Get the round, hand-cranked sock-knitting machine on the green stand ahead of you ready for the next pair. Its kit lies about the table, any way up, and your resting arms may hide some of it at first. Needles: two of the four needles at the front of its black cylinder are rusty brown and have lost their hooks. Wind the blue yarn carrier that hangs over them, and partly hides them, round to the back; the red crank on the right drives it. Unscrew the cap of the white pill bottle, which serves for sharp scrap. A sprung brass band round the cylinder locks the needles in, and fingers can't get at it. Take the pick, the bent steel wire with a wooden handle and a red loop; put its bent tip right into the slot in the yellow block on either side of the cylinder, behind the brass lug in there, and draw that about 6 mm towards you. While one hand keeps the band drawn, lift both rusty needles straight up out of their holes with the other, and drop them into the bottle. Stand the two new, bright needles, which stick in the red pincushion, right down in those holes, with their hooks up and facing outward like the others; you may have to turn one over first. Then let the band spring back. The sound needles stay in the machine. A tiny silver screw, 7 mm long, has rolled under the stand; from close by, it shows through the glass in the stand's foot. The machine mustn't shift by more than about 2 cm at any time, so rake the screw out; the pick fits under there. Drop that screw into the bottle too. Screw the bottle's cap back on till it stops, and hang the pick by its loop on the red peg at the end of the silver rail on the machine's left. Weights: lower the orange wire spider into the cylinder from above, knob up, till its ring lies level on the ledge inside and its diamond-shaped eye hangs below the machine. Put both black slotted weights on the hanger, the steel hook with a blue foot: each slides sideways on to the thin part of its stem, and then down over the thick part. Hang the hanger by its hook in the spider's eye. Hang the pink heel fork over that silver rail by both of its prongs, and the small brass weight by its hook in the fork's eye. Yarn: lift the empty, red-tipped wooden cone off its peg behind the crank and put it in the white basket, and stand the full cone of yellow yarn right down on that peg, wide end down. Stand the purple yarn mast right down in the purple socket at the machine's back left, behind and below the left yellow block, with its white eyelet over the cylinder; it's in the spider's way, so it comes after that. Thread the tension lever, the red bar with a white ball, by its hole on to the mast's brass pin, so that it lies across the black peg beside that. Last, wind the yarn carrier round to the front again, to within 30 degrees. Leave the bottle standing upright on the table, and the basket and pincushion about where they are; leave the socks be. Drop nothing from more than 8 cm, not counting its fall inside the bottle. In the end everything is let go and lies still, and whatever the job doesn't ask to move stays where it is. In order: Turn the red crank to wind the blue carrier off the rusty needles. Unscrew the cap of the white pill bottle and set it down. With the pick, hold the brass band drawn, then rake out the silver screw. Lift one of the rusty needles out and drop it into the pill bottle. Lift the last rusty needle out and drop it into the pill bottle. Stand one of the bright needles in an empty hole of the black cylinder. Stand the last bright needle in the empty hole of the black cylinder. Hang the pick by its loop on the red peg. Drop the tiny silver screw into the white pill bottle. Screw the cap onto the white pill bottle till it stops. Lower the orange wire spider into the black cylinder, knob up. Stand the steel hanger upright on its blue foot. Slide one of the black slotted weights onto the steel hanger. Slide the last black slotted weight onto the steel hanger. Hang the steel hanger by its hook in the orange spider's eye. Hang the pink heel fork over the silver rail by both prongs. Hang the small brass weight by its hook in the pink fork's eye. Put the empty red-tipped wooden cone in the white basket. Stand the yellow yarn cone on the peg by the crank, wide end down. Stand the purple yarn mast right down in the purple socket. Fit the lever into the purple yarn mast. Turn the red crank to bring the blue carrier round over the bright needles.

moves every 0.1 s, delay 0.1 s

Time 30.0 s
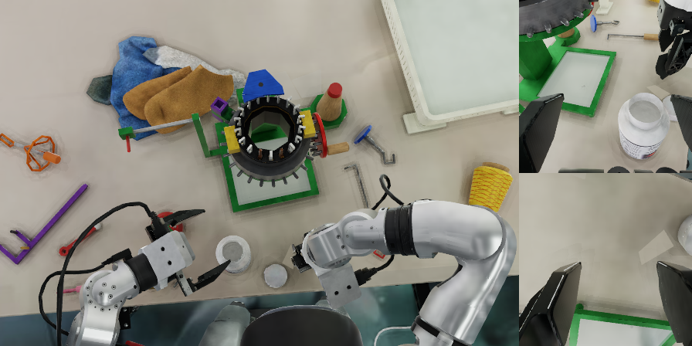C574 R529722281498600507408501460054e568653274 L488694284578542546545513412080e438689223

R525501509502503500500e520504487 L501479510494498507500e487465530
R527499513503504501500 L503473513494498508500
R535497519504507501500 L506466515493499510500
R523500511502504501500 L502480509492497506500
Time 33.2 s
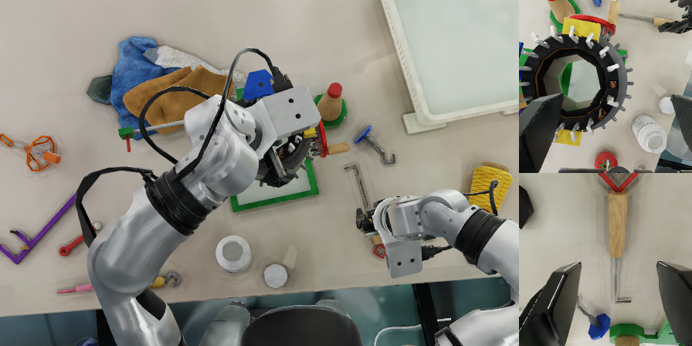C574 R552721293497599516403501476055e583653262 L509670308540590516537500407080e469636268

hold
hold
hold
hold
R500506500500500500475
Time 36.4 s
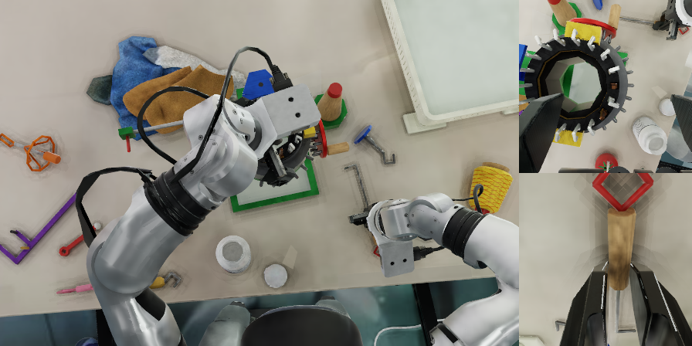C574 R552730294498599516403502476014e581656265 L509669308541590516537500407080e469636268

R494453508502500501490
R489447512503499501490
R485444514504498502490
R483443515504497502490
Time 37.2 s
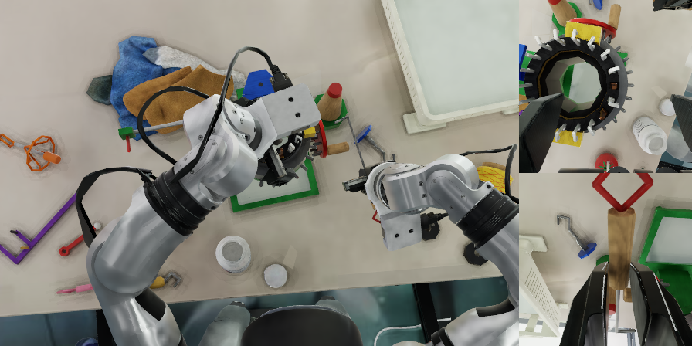C574 R542692302493595529405503468014e577642262 L509669308541590516537500407080e469636268

R481482497502496503490
R485490498502498502490
R490496498
R494496499
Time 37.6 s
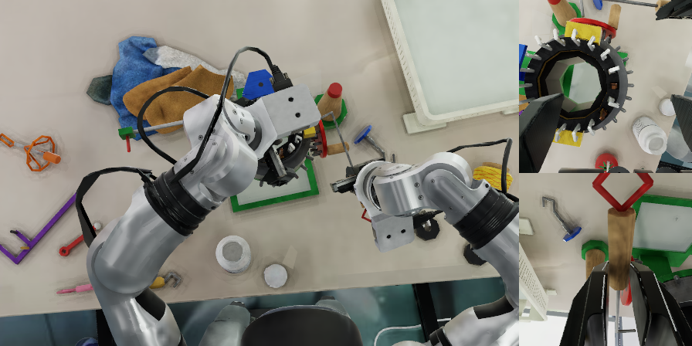C574 R538689301490595531406502465014e576641263 L509669308541590516537500407080e469636268

R496496500
R496496500
R497496500
R497496500
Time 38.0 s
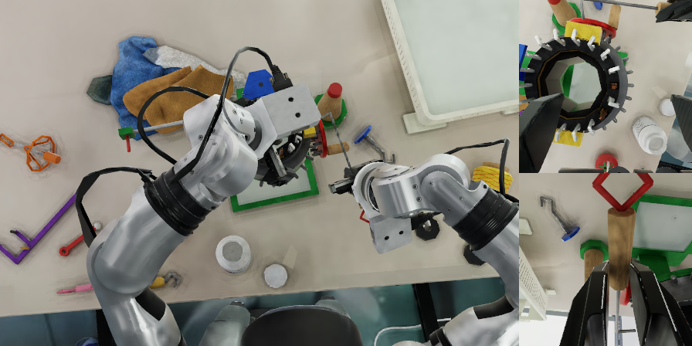C574 R537689301490595531406501465014e576641263 L509669308541590516537500407080e469636268

R498497501
R499498501
R499499501
hold
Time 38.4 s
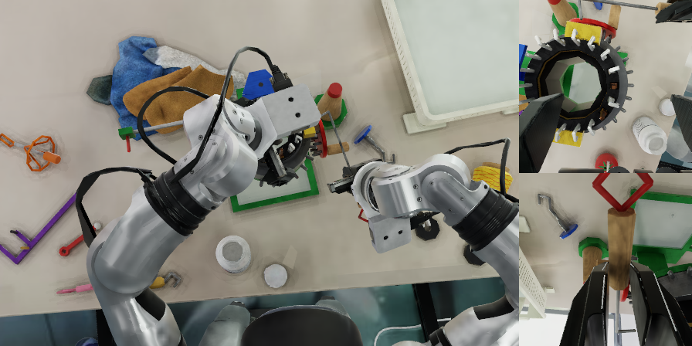C574 R537688301489594531406501465014e576641263 L509669308541590516537500407080e469636268

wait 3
R499500499
R498500498
R496500498
R495500497
R493501497
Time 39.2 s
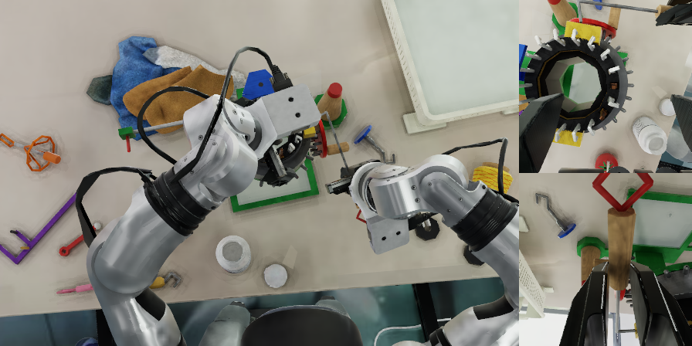C574 R536688301489594531406501465014e575641263 L509669308541590516537500407080e469636268

R493501497
R494501497
R493500497
R492500497
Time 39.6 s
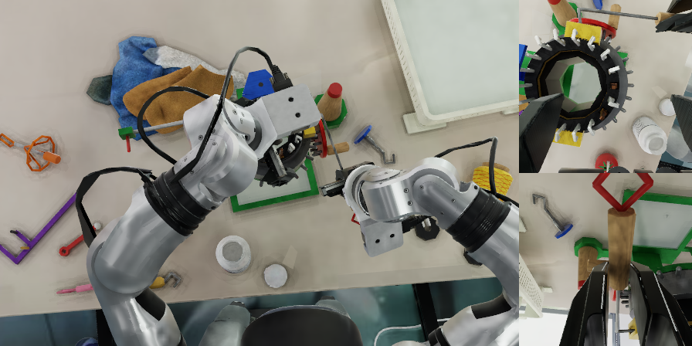C574 R534688300490594531406501465014e574640263 L509669308541590516537500407080e469636268

R494500498
R497500499
hold
hold
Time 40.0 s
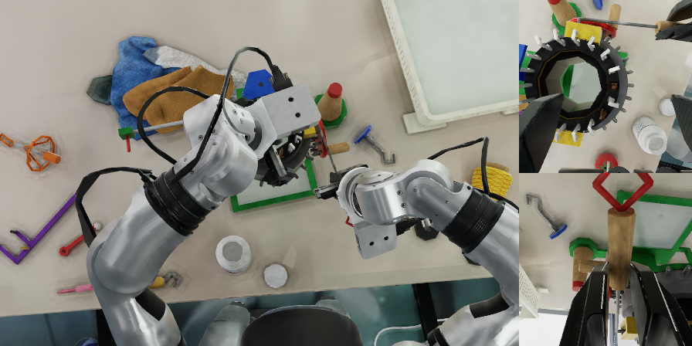C574 R532688299489594531407501465014e574640264 L509669308541590516537500407080e469636268

hold
R501500497
R502501494
R502501492
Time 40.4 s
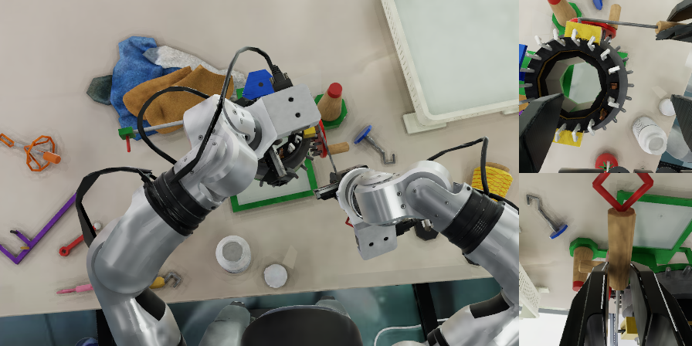C574 R532688299489594531406501465014e574640263 L509669308541590516537500407080e469636268

R502501492
R501501494
R501500497
R501501498
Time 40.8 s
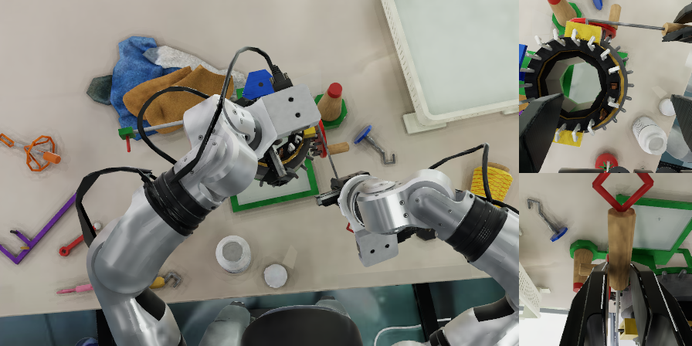C574 R532688297489594532406501465014e575640262 L509669308541590516537500407080e469636268

R501501498
R501501498
R502501498
R501501498
hold
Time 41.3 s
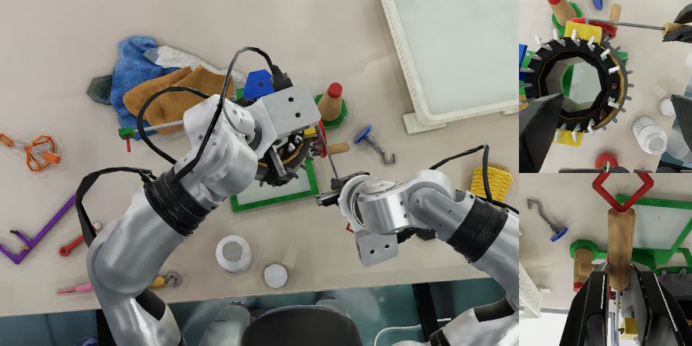C574 R533688297489594532406500466014e575640262 L509669308541590516537500407080e469636268

hold
hold
L500501500500500501460
L500503501500500501460
L500504501500500501460
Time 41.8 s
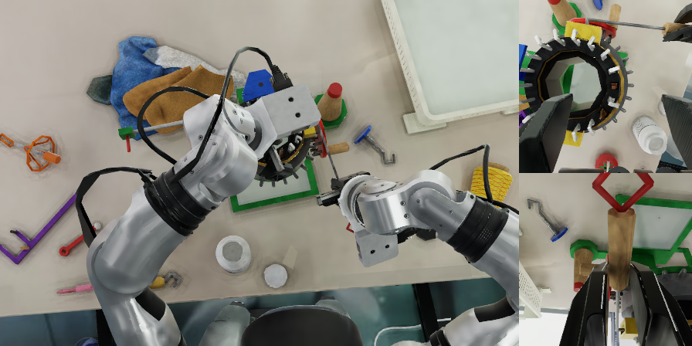C574 R533688297489594532406500466014e575640262 L509669308541590517537500407047e469637268

L500505502500499501472
L501508501500499501485
L502510501499499501495
L504510500
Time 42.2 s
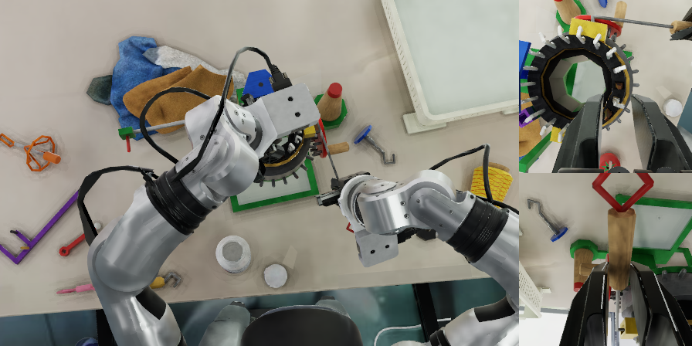C574 R533688297489594532406500466014e575640262 L509671309539590518539502408020e469637269

L505509501
L505508500
L505508500
L504508500
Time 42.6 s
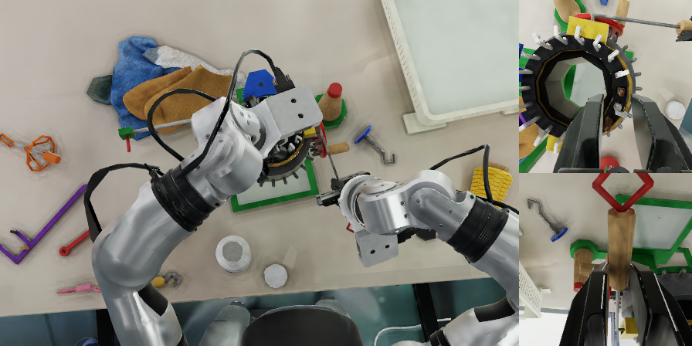C574 R533688297489594532406500466014e575640262 L510674310538591518540502408020e470639270

L503506499
L502503499e500498498
L502501498e500497498
hold
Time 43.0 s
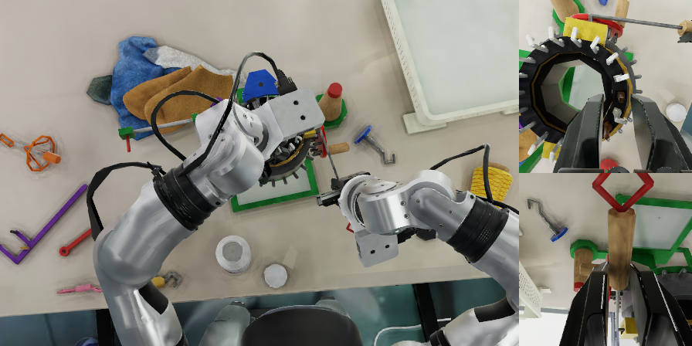C574 R533688297489594532406500466014e575640262 L511675309539591517538501408020e470639270

hold
hold
hold
L500501501500500500480
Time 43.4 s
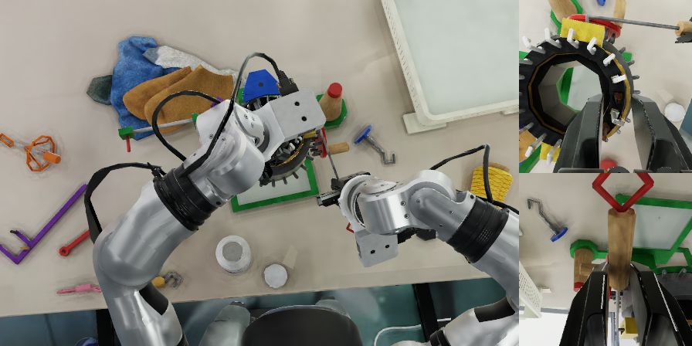C574 R533688297489594532406500466014e575640262 L511675309538591517539501408020e470639270

L500501501500500500480
L500500500500500500493
hold
hold
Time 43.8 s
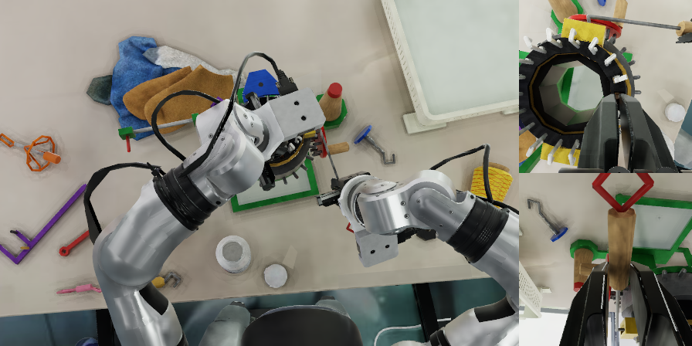C574 R533688297489594532406500466014e575640262 L510676310539591517539501408003e470638270

hold
L500491500
L500482500
L500475500
L499475501
L500482486503503498498
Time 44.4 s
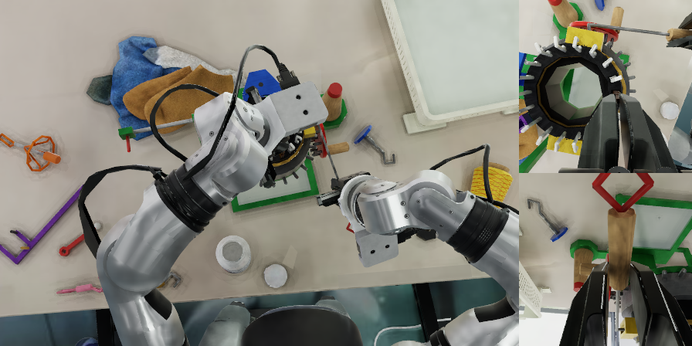C574 R533688297489594532406500466014e575640262 L511668309539590516538500408003e470636268

L500490472505506496498
L503495462504509495498
L495504465500511497498
L481510472496511498498
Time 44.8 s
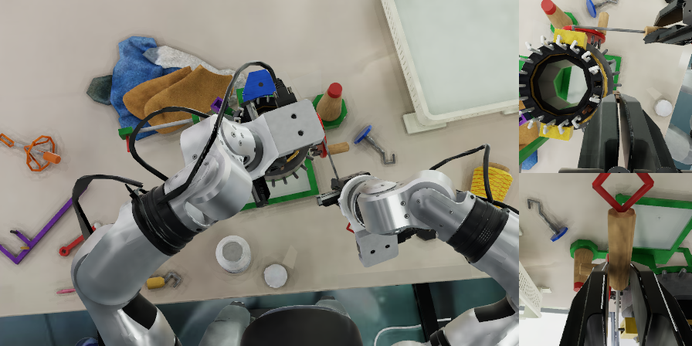C574 R533688297489594532406500466014e575640262 L510666300545588518532503405003e463635264

L471515477494511499498
L483511483496509500498
L480514489496508501498
L474516491494508501498e481507489
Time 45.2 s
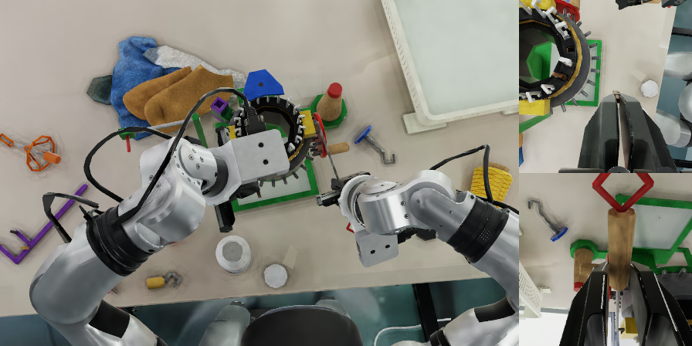C574 R533688297489594532406500466014e576640262 L501670293548587508523496403003e453638260

L466520491493508502498
L476515493494507502498
L481519489497508502498
L481524485498508503498
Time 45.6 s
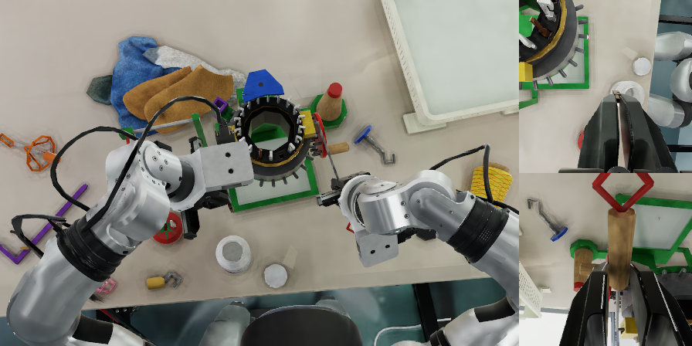C574 R533688297489594532406500466014e576640262 L491675290548588499516490402003e446641255

L478529480498509503498
L495528478503508504498
L510525478507507504498
L519521478508505503498
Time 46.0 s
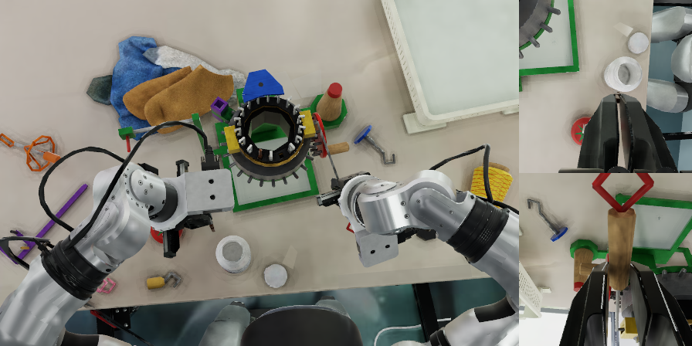C574 R533688297489594532406500466014e576640262 L488685284544590498510493401003e442645251

L517517481507504502498
L510510488504502501498
L505511493
L503512497
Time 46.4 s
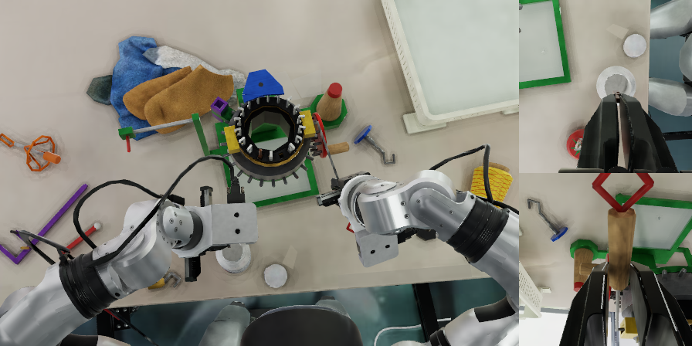C574 R533688297489594532406500466014e576640262 L492690280542591503507500400003e441645251

L502513498
L502511498
L502510497
L502509497500501500498
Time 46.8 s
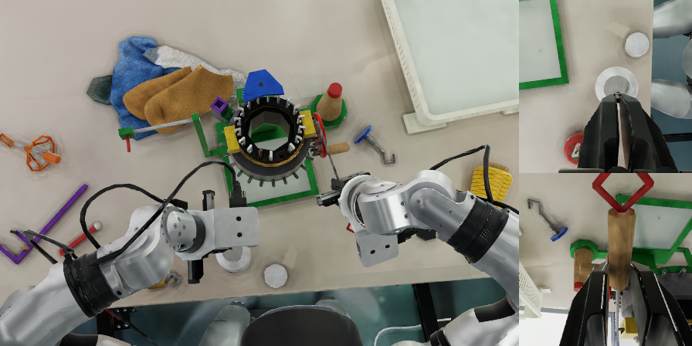C574 R533688297489594532406500466014e576640262 L492694279542591503507500400003e441646251

L502509497
L501510498
L501507498
L501504498
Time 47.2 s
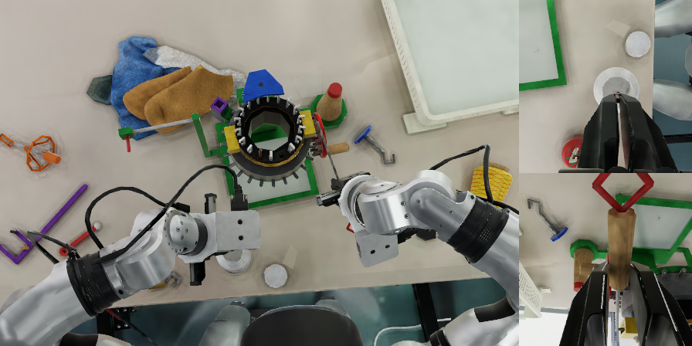C574 R533688297489594532406500466014e576640262 L493697279543590503507501400003e441647251

L501502498
L501502498
L501501498
L501501498
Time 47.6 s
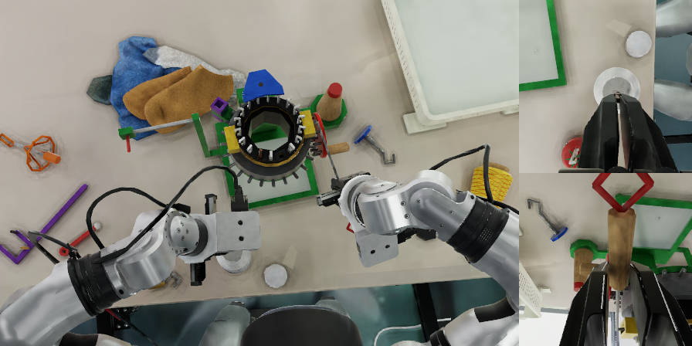C574 R533688297489594532406500466014e576640262 L493697279542590503507501400003e441647251

hold
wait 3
L500500500500500501514
L500500500501500501510
L500500500501500500505
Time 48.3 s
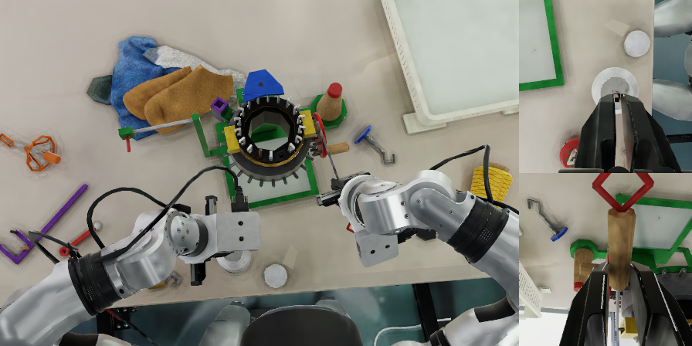C574 R533688297489594532406500466014e576640262 L493697278542591503506500400012e441647252

hold
L502488505503504502500
L503477509505508504500
L504476516509512506500
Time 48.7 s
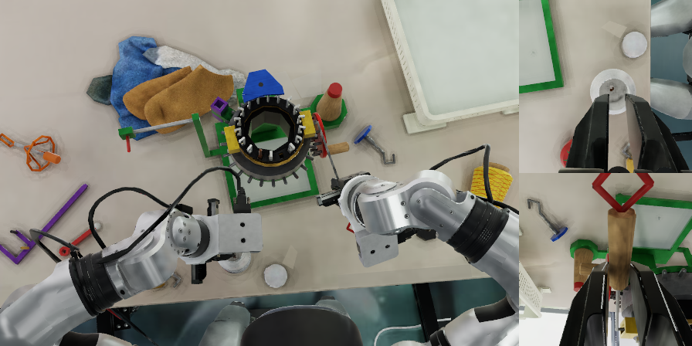C574 R533688297489594532406500466014e576640262 L494694279541591502501502400012e442646253

L504481519511514507500
L505484520512516508500
L505484521512516508500
L504486520512516508500
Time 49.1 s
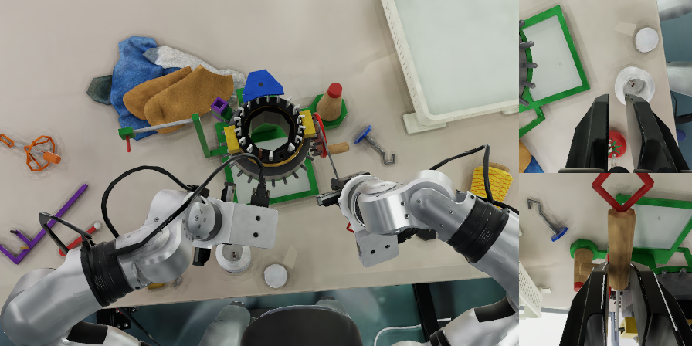C574 R533688297489594532406500466014e576640262 L496687285533594506480513403012e446642256

L503486520512516508500
L503487519512517508500
L503487519513516508500
L503488517513516508500
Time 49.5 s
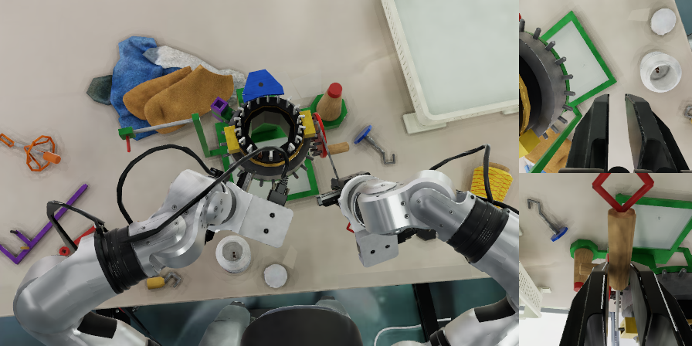C574 R533688297489594532406500466014e576640262 L498683290526596512459522412012e450640259

L503488516513517508500
L503489516512517509500
L503489515512517509500
L502489514513517508500
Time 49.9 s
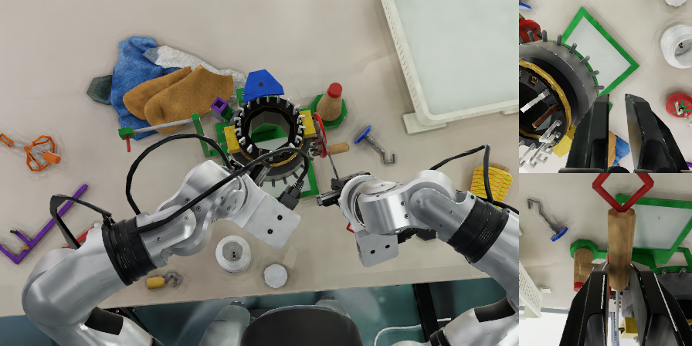C574 R533688297489594532406500466014e576640262 L500679295519596519438527426012e452639260

L501489514513517508500
L502490513513517508500
L502490512512517508500
L502491511512517508500
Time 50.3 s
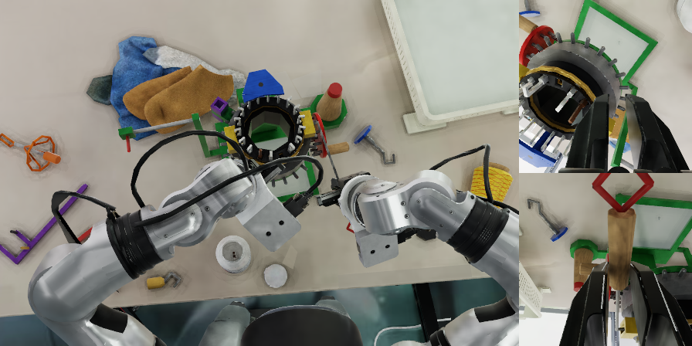C574 R533688297489594532406500466014e576640262 L501676298515595528421529446012e454638261

L502491510513517508500
L502491509513517509500
L502491509513518508500
L502492509513518508500e502494496
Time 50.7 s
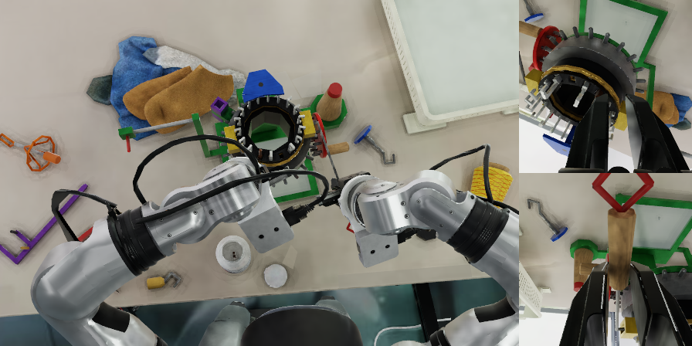C574 R533688297489594532406500466014e576640262 L501674301512592537409525467012e455638261

L502493508513518508500e501494495
L500495507512517508500
L499497507511516508500
L499496506512517508500
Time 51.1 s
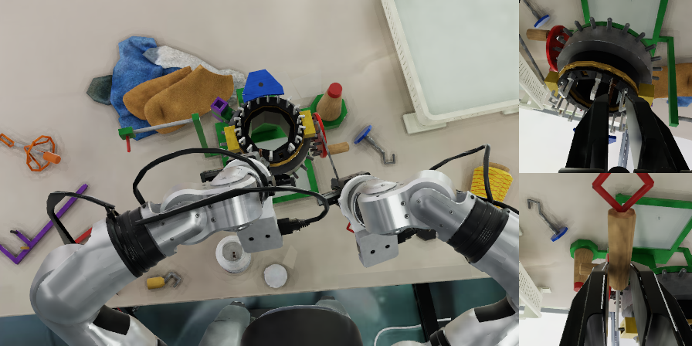C574 R533688297489594532406500466014e576640262 L502672303513587547402519492012e455637261

L499496506512517508500
L499497504512517508500
L500497503512517508500
L500498503512518508500
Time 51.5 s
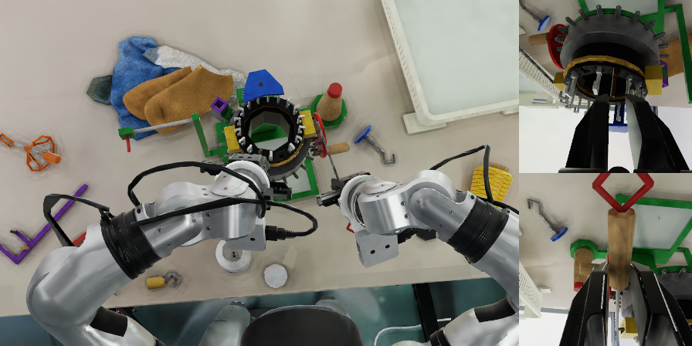C574 R533688297489594532406500466014e576640262 L502672304516582555402509515012e454637260

L500498503512518509500
L500498502508511506500
L500498501504505503500
hold
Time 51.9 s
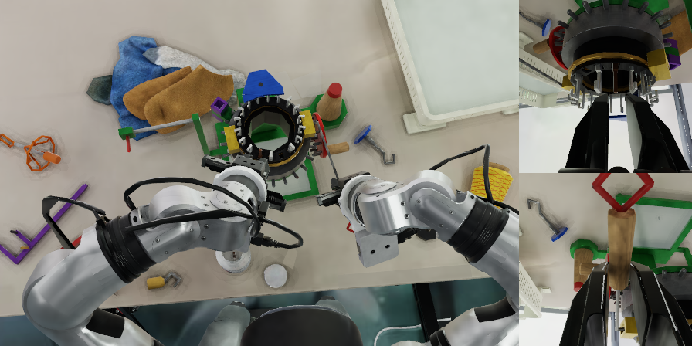C574 R533688297489594532406500466014e576640262 L502671305518578560405499530012e453637259

hold
L499499502
L499499502
hold
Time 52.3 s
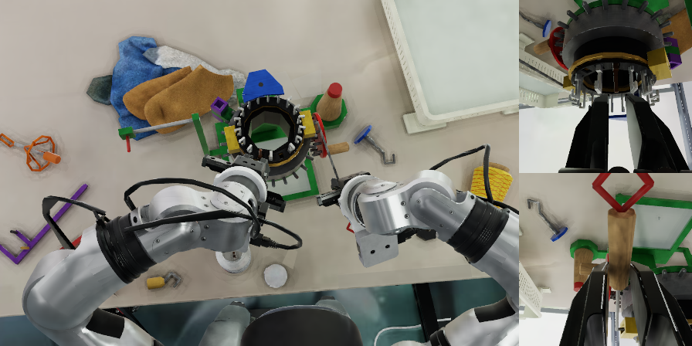C574 R533688297489594532406500466014e576640262 L502671305519578560405499531012e453637259

hold
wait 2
L502503503
L503506506500500498500
L504507507
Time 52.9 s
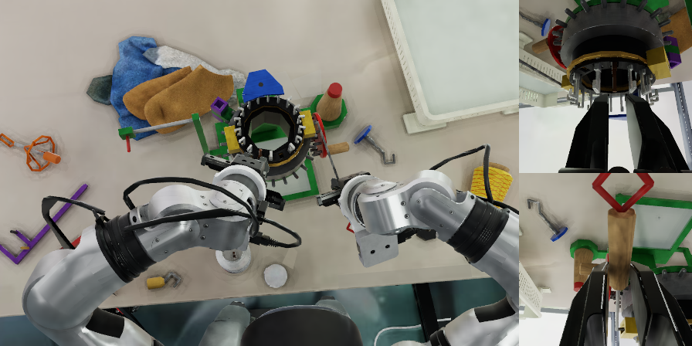C574 R533688297489594532406500466014e576640262 L502672306519578560405500531012e453638260

L503505506
L503504505
L502505506
L502507506
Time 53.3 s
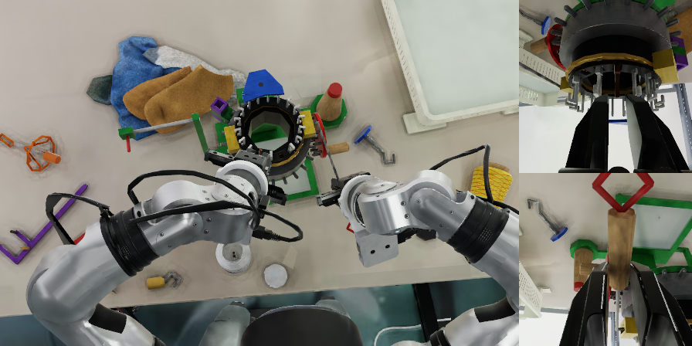C574 R533688297489594532406500466014e576640262 L503674308520577560405501531012e453639261

L502506505
L501504503
L500502501
hold
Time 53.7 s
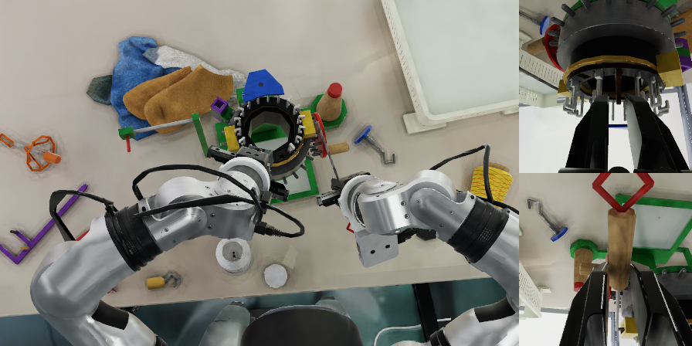C574 R533688297489594532406500466014e576640262 L504675309520577560405501531012e454640262

hold
hold
L500501500500500500488
L500500500500500500488
hold
